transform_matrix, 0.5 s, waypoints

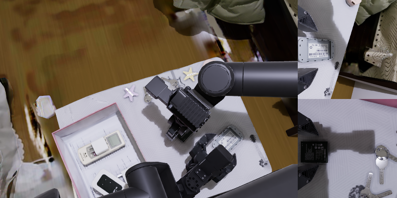R 307 -93 29, 0 0 -100, 48 -88 0, 59. L 211 -194 44, 34 -73 -60, -91 -42 0, 75. Camera 159 55 905, 29 -9 -95, -29 -96 0
right matrix: 0.876 0.483 -0.001 0.307 0.483 -0.876 -0.002 -0.093 -0.002 0.001 -1.000 0.029; gripper: 0.059
left matrix: 0.253 -0.907 0.338 0.211 -0.541 -0.422 -0.728 -0.194 0.802 0.001 -0.597 0.044; gripper: 0.075

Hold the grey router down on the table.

right matrix: 0.880 0.474 -0.005 0.305 0.474 -0.880 0.007 -0.093 -0.001 -0.008 -1.000 0.008
left matrix: 0.254 -0.907 0.335 0.210 -0.545 -0.420 -0.726 -0.193 0.799 0.002 -0.601 0.019; gripper: 0.076
